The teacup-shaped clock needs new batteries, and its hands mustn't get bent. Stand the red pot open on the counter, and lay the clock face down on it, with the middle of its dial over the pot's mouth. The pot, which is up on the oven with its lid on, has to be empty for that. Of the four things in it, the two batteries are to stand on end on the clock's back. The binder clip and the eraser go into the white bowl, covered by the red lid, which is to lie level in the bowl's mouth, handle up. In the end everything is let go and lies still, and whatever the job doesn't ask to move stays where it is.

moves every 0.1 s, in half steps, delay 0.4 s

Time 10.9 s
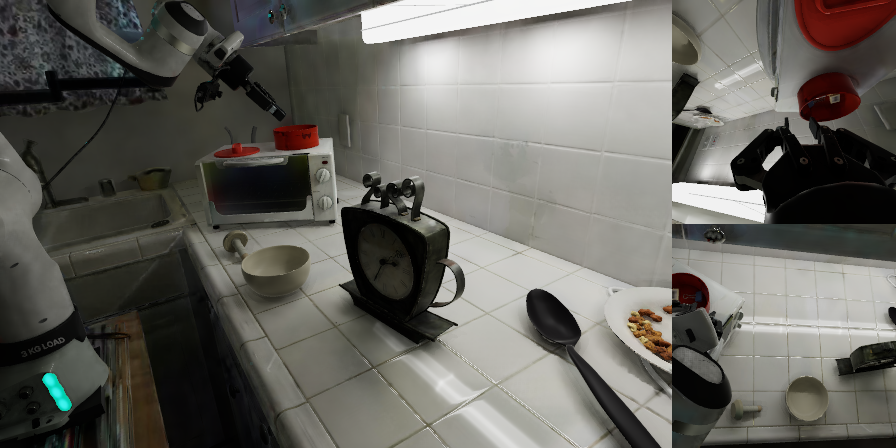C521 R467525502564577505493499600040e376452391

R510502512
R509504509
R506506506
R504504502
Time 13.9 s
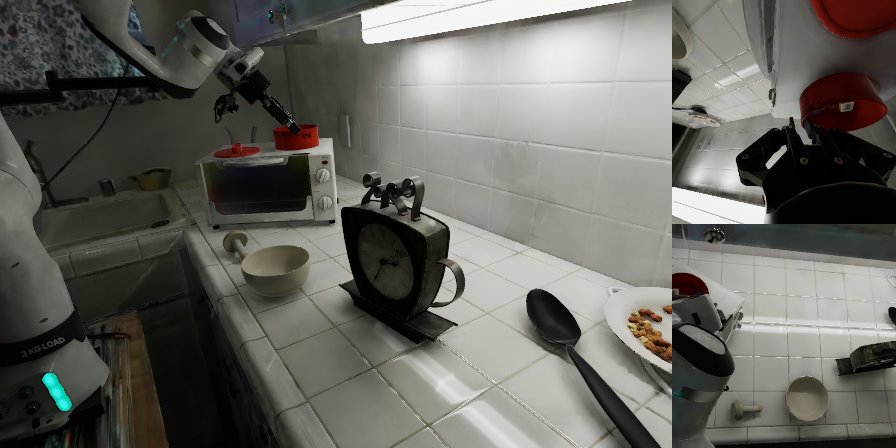C521 R474533504563577504492502600017e386454396

R498500499500500500493
R498500499500500500495
R498500499500500500495
R498500499500500500495
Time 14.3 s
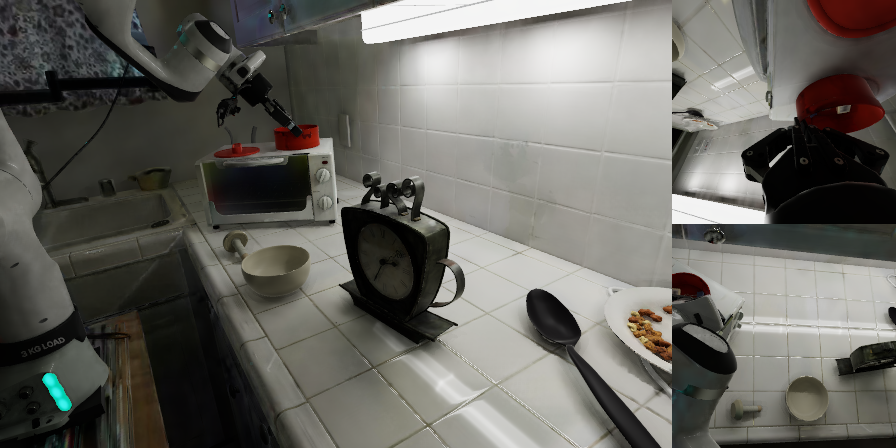C521 R475535505563578505492500600006e387454396

R492492498
R485484499
R474470493
R465454488
R477448463500506500495
R492444439498510499495
R520454404496514500495
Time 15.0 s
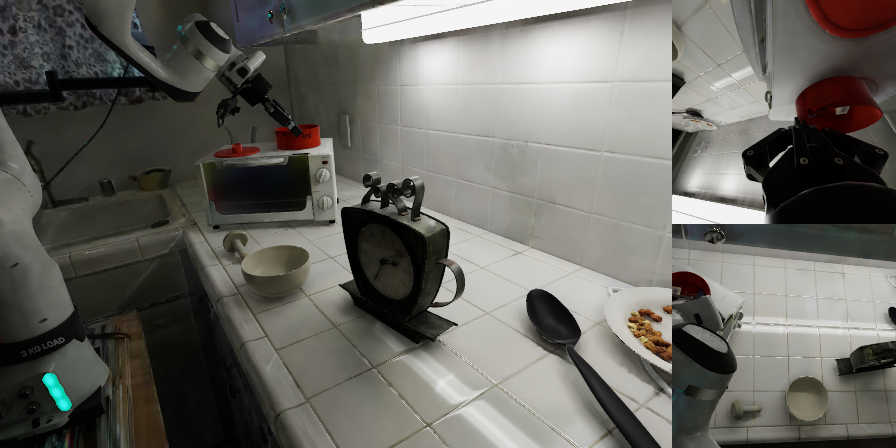C521 R474535505563578506491500600006e386453396

R544462379493518501495
R560468362493522501495
R565472358495522502495
R561474360496520503495
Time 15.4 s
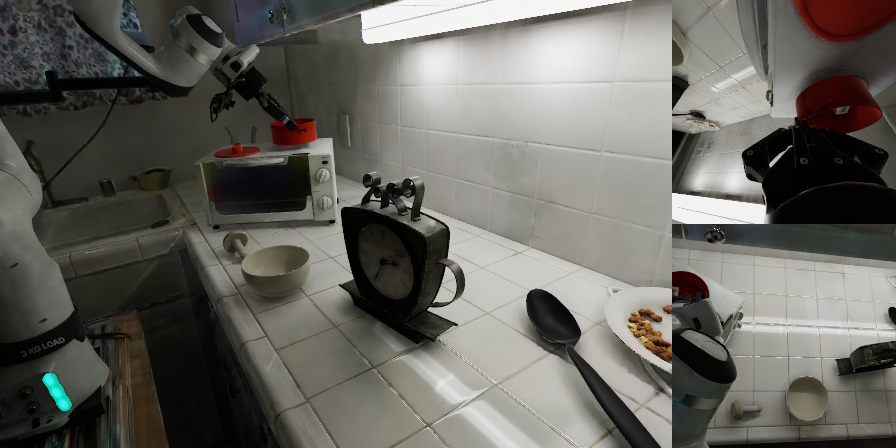C521 R473530502563577505495497600006e382453393

R558476366497520501495
R552482373499518502495
R548490380499518502495
R542502391501516503495
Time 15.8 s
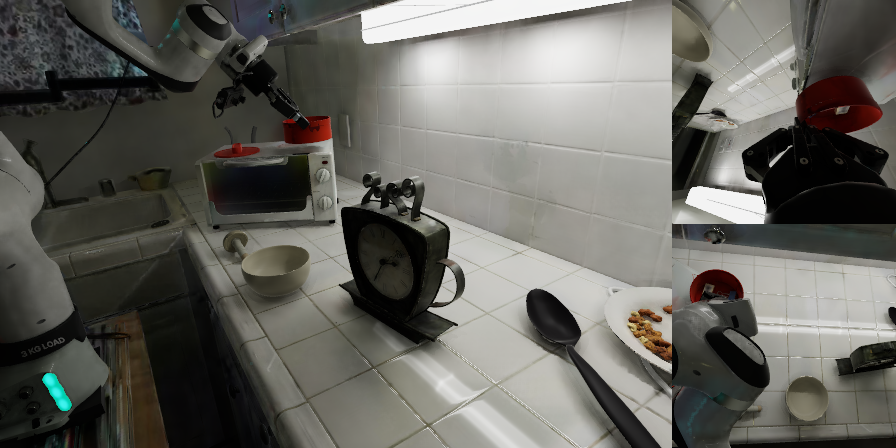C521 R484528482563577495508499600006e377452389

R538512398501516503495
R531526408502516501495
R526534412502518501495
R520548420501518498495
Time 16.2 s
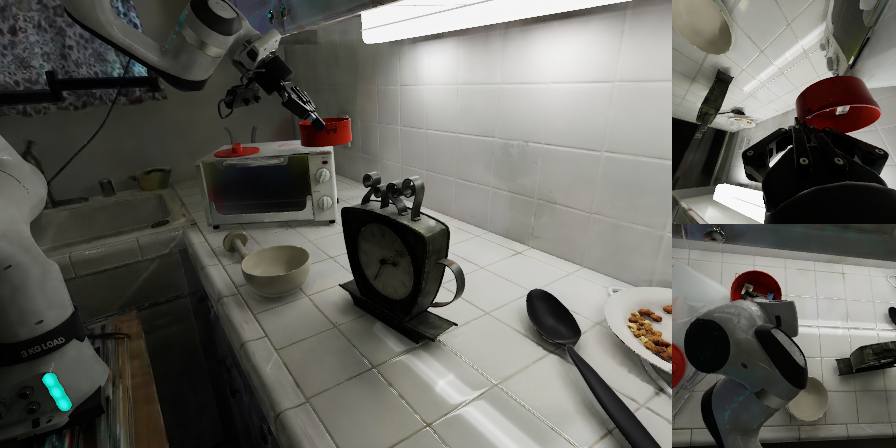C521 R494528464562577487520500598006e375451387

R516556427501520498495
R511572438502520496495
R508584447501520498495
R504598454501518498495
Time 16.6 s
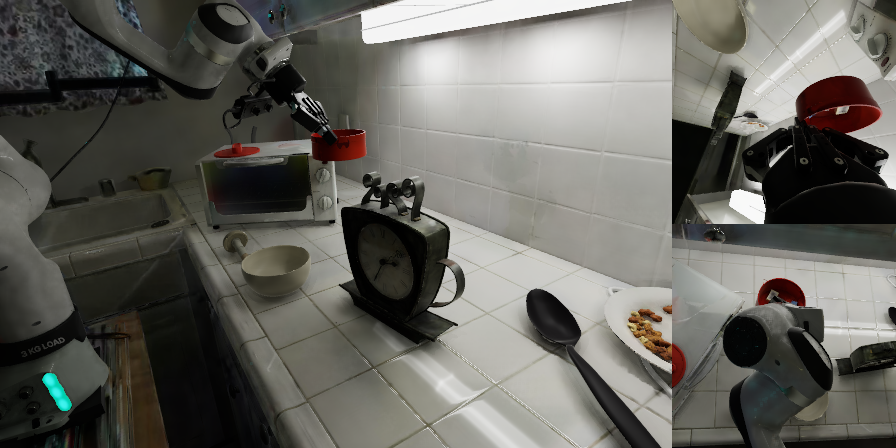C521 R499535450559578481529501596006e375451386

R503606461503518499495
R501612464503518499495
R500612466503520499495
R502608471503518499495
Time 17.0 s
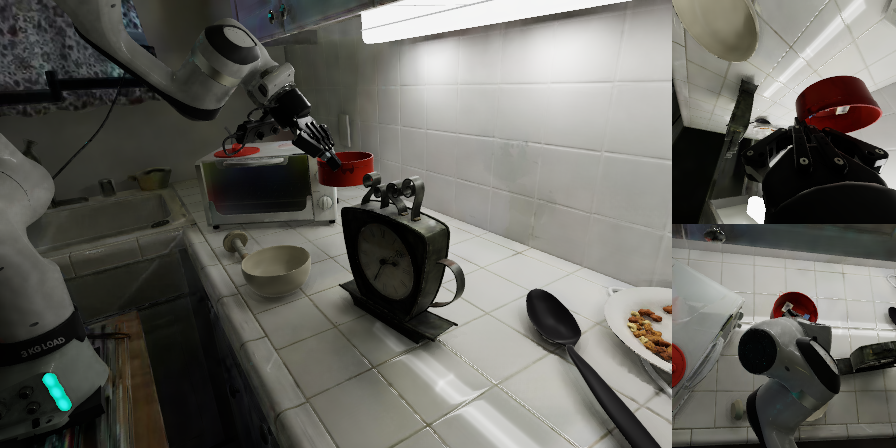C521 R499548440557578474539501592006e378452387

R504604475503516499495
R507588488501512498495
R509574496501508498495
R510554503
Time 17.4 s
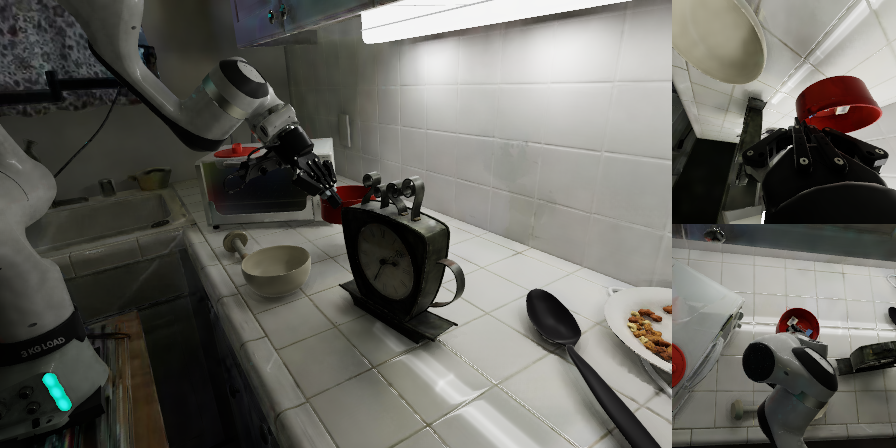C521 R497566433555578469548501588006e387452388

R515538506
R517524507
R520516509
R520508509
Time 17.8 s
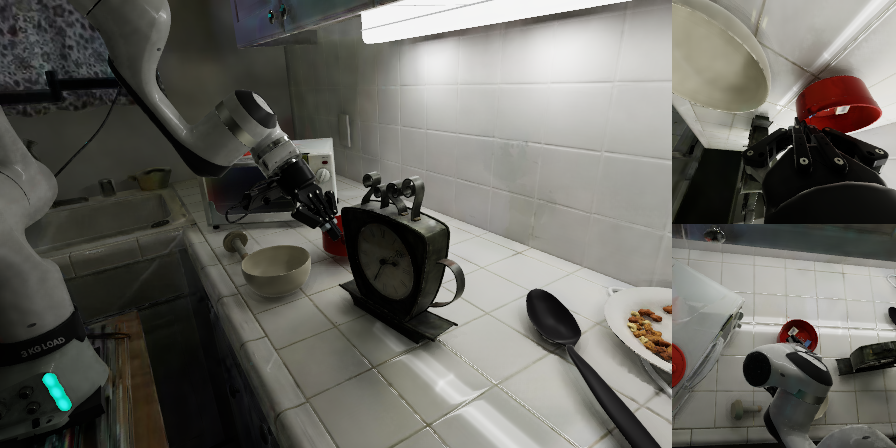C521 R496580431553578467552501585006e396454390

R521504507
R520502506
R520502506
R519502508501500498531
